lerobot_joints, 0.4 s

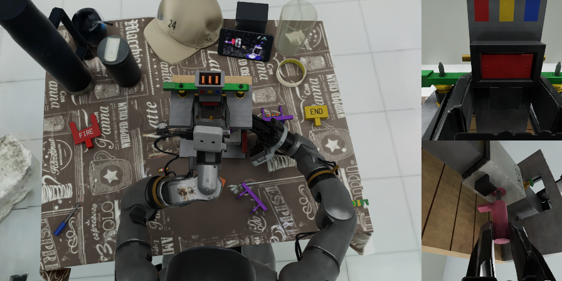R joints -53 -41 69 44 -62 -1 -75, 358 -59 163, 34 85 39, -76 0 65, 14. L joints -58 21 -38 -31 -57 40 78, 359 15 282, 99 -2 14, -2 -100 0, 44. Camera 103 1 873, 27 2 -96, 1 -100 -2
{"right_j1.pos": -53.4, "right_j2.pos": -41.1, "right_j3.pos": 68.5, "right_j4.pos": 43.6, "right_j5.pos": -62.2, "right_j6.pos": -0.7, "right_j7.pos": -74.9, "right_grip.pos": 17, "left_j1.pos": -58.3, "left_j2.pos": 21.2, "left_j3.pos": -37.7, "left_j4.pos": -30.7, "left_j5.pos": -56.8, "left_j6.pos": 40.3, "left_j7.pos": 78.2, "left_grip.pos": 54}

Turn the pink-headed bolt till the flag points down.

{"right_j1.pos": -54.1, "right_j2.pos": -39.8, "right_j3.pos": 68.8, "right_j4.pos": 42.1, "right_j5.pos": -62.8, "right_j6.pos": 0.6, "right_j7.pos": -72.3, "right_grip.pos": 0, "left_j1.pos": -58.0, "left_j2.pos": 20.8, "left_j3.pos": -37.9, "left_j4.pos": -30.2, "left_j5.pos": -57.6, "left_j6.pos": 41.0, "left_j7.pos": 78.6, "left_grip.pos": 0}
